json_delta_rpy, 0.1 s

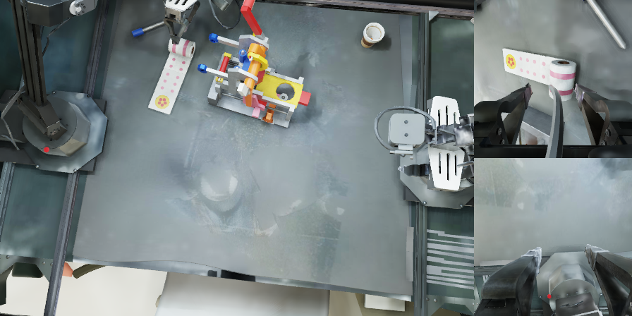R -32 -280 245, -1 26 -97, 100 -1 -1, 48. L 264 202 74, -50 9 -86, 85 -15 -51, 56. Camera -196 22 919, 19 1 -98, 9 -100 1

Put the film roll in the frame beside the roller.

{"right": {"position": {"x": 0.3, "y": -0.5, "z": 0.0}, "rotation": {"roll": 0.0, "pitch": 0.3, "yaw": -0.1}, "grip": 0.83}, "left": {"position": {"x": 0.4, "y": 0.4, "z": -2.6}, "rotation": {"roll": 0.2, "pitch": -0.1, "yaw": -0.7}}}
